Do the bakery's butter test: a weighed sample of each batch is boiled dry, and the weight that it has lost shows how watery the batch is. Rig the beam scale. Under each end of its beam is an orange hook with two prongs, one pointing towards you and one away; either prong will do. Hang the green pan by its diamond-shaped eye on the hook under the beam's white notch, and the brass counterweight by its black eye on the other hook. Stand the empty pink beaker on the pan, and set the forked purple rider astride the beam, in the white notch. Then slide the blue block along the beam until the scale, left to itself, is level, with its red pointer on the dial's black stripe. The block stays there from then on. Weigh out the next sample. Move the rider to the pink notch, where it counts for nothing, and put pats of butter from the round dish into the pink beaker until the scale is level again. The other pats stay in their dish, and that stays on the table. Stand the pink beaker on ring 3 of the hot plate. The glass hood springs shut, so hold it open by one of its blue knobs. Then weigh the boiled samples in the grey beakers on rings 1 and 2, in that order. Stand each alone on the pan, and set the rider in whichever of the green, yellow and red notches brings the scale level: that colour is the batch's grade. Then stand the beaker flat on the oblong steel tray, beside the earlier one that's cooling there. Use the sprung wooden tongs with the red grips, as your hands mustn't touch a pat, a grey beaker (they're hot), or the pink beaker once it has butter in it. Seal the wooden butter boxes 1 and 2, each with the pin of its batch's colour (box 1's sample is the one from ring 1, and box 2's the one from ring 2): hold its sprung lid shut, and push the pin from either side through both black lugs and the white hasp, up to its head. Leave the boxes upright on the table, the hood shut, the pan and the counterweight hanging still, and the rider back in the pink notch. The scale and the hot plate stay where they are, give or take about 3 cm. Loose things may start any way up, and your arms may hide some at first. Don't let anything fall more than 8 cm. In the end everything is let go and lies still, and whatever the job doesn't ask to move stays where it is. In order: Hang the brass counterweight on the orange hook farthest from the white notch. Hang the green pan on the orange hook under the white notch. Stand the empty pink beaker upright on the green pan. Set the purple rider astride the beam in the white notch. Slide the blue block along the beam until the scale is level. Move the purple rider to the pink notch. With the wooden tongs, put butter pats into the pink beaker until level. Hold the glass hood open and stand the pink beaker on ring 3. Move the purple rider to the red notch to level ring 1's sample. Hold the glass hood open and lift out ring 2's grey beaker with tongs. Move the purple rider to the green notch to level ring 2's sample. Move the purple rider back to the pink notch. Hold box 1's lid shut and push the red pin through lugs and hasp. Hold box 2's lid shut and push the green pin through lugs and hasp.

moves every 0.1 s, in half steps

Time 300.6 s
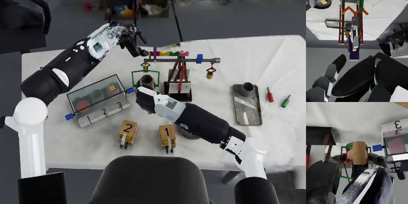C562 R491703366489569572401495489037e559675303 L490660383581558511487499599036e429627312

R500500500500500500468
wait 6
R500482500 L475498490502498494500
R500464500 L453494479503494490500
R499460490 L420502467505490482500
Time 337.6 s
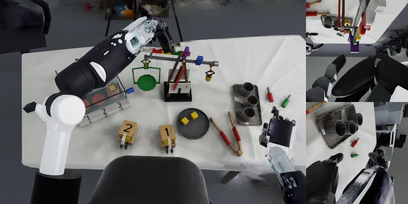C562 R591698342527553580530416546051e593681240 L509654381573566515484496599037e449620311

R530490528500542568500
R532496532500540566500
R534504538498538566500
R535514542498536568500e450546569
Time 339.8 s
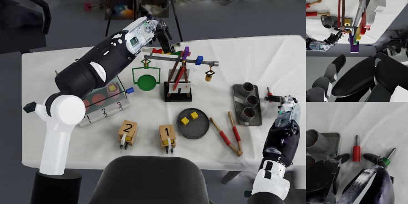C562 R608723372484575564598519502023e573687285 L509654381573566515484496599037e449620311

R500508500500500500477
R500504500500500500485
R500502500500500500492
R500502500500500500492e492502505
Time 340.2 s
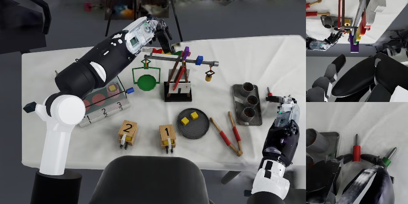C562 R608724372485575564598519501014e573687286 L509654381573566515484496599037e449620311

R500500500500500500492e492502505
hold
hold
hold
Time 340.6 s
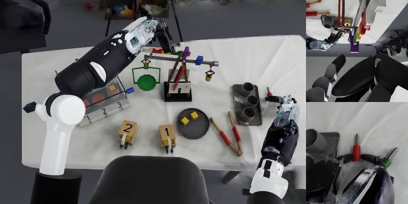C562 R608724372484575564598519502014e572687286 L509654381573566515484496599037e449620311

hold
hold
hold
hold
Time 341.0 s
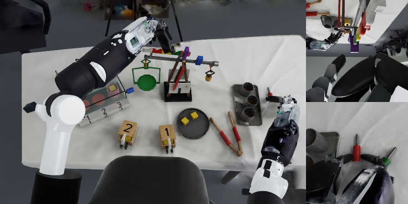C562 R608724372485575564598519501014e572687286 L509654381573566515484496599037e449620311

R500476496500498500492 L498500476505514508500
R499452490502494498492 L499498454507528516500
R495434456509476489492 L495514426514544525491
R489428423517460483492 L496538406516554531491
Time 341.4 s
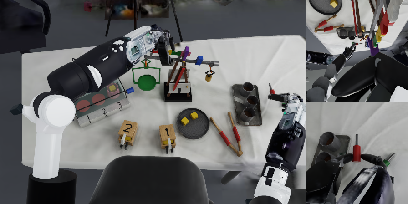C562 R606713370480573566598517511014e574690281 L509656372567574504505490599037e446615308

R476440401521450477492 L496562404514554531479
R457448399523446477492 L494576412514552529481
R438464402523442477492e529512382 L495592418512546527486
R426474407522440475492e529498386 L497598426512542525494e499514510
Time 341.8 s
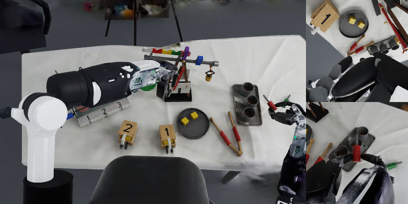C562 R593700349460563566582493556014e579696256 L509674352546588491548484586006e445610306

R414494413522442475492 L498604432510540523496e505526518
R403504424523444477492 L500610434507536520500
R394520437521446481492e507488425 L498610440507532520500
R392528445519448483492e514480437 L496610444505530520500
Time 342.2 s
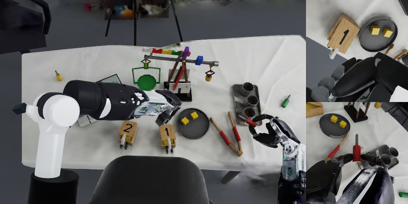C562 R572700334444560558549468581014e580695241 L509696339529595488571487570000e448616309

R393538449515452481492 L497590458503522514500
R389540459517456483492 L498570468503516510500e513542519
R388544465517458485492 L497536484502508506500e501528512
R388548469515460487492e488508495 L499512492
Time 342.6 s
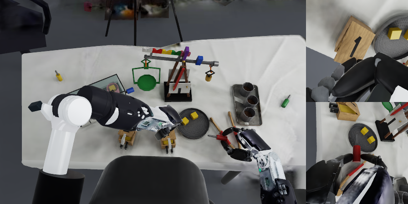C562 R549709326436562546516452587014e578696235 L508707334522597487578490562000e452622312

R390550477513464489492
R393552481513466489492
R413542490512474493492
R435532494506482496492
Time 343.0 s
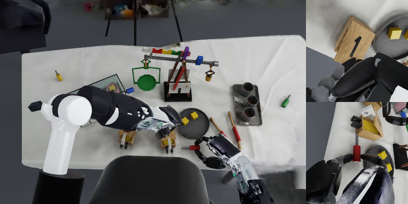C562 R529719323431563536493445583014e575698237 L508707334522597487578491562000e452622312

R468518498504490498492
R490504501
hold
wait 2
R498500500500502500492 L500508500
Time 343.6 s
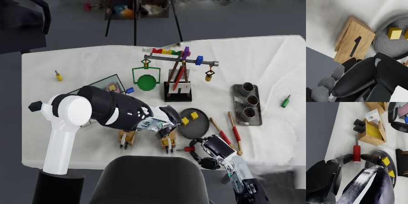C562 R527720323431563535491444582014e574699238 L508707334522597487578491562000e452622312

L500516500
R496500500500504502492 L502518498
R496500500 L500518498
R496500498 L498516500
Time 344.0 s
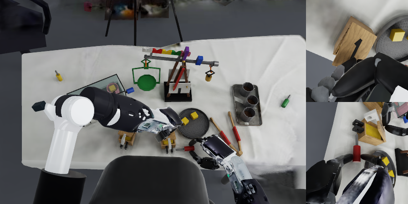C562 R526720323431562537493444582014e573700238 L509710333522597487578490562000e452624313

L498510500
L500508498
R498500498 L500510498
R496500498 L500512498
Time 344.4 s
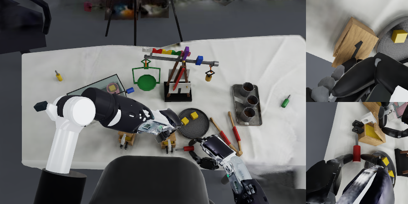C562 R526720323431562537493443582014e573700238 L509712333522597487578490562000e453626313

L498512498
R498502498 L498510496
R498502498 L498510496
R498500500 L500510496
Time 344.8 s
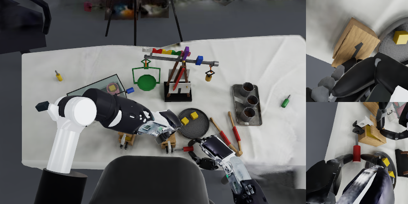C562 R525720323431562537493444582014e573700238 L509714333523597487578490562000e453627314

R498500500 L498510496
L498510498e494512504
L498512498
L500510498
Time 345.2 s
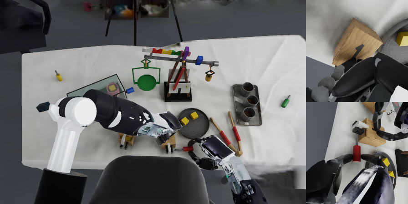C562 R525720323431562537493444582014e573700238 L508716332522597487578491562000e453629314

L500510500
L500508500
L500508498
L498508496
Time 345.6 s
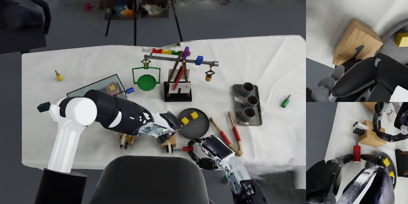C562 R525720323431562537493444582014e573700238 L509716333523597487578490562000e453629315

L498508496
L498506496
L498506496
L498508496
L498508496
L498506496
R498500502 L498506496
R496500504500496500492 L498508496
R494500504 L498508496
R494500502 L498506496
R494500500 L498506496
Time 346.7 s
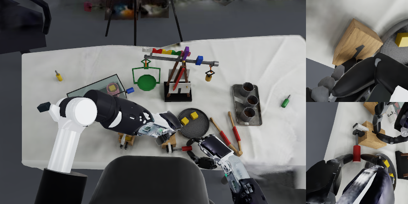C562 R524720323430562536492444582014e572700239 L509716333523597487578490562000e453629315

R494500500 L498508496
R492498501 L498508496
R488498501 L498506496
R492498501 L498506496
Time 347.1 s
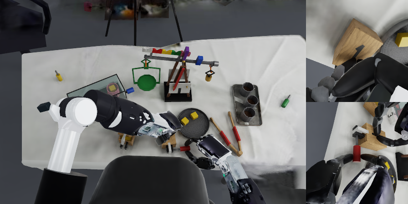C562 R522720323430562536492444582014e572701239 L509716333523597487578490562000e453629315

R492500499 L498508496
R490500499 L498508496
R490500499 L498506496
R490500501 L498506496
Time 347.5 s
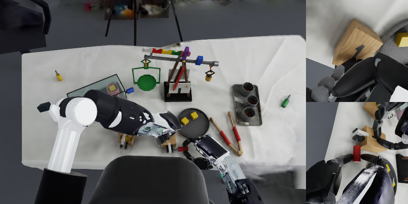C562 R521720323430562536492444582014e571701239 L509716333523597487578490562000e453629315

R488500499 L498508496
R490500499 L498508496
R490500499 L498506496
R488500499 L498506496
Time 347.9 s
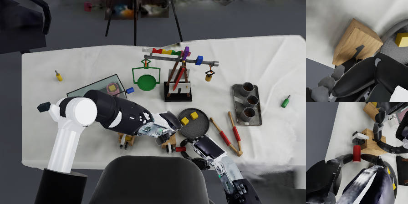C562 R518720323430562536492444582014e570701239 L509716333523597487578490562000e453629315

R490500499 L498508496
R490500499 L498508496
R488500499 L498506496
R490500499 L498506496
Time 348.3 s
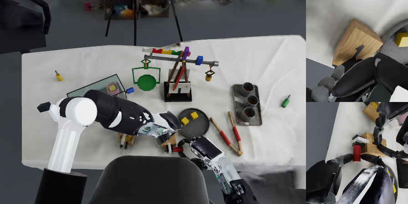C562 R517720323430562536492444582014e569702239 L509716333523597487578490562000e453629315

R494500500 L498508496
R496500500 L498508496
R500500500 L498506496
L498506496
L498508496
L498508496
L498492496
L498476496
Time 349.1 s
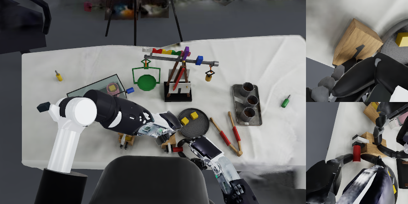C562 R516720322430562536492444582014e569702240 L509716333522597487578490562000e453629315

R500500500500502500514 L498464496
R500500500500502500506 L500462500
R500500500500500500519 L500478500
R500500500500500500519 L502492500
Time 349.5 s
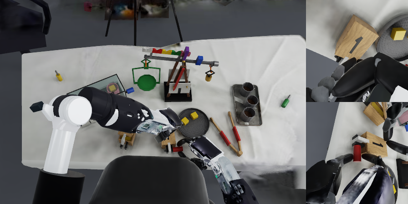C562 R516720323430562536492444582021e569702240 L508710333522597487578490562000e451624313

R500500500500500500510
R500500500500500500505
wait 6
R515486491
R531472482
